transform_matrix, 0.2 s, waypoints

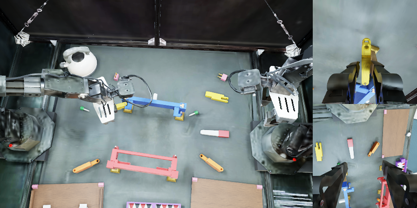R 32 -311 299, -22 6 -97, -97 11 23, 57. L 94 140 109, 9 -26 -96, 94 33 0, 18. Camera -184 -12 924, 35 0 -94, 4 -100 1
right matrix: -0.120 -0.968 -0.222 0.032 -0.992 0.109 0.061 -0.311 -0.034 0.227 -0.973 0.299; gripper: 0.057
left matrix: -0.318 0.943 0.095 0.094 0.908 0.332 -0.256 0.140 -0.273 0.005 -0.962 0.109; gripper: 0.018

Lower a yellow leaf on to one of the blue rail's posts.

right matrix: -0.119 -0.968 -0.222 0.032 -0.992 0.108 0.061 -0.311 -0.035 0.227 -0.973 0.299; gripper: 0.058
left matrix: -0.463 0.875 0.143 0.083 0.845 0.485 -0.228 0.143 -0.268 0.015 -0.963 0.105
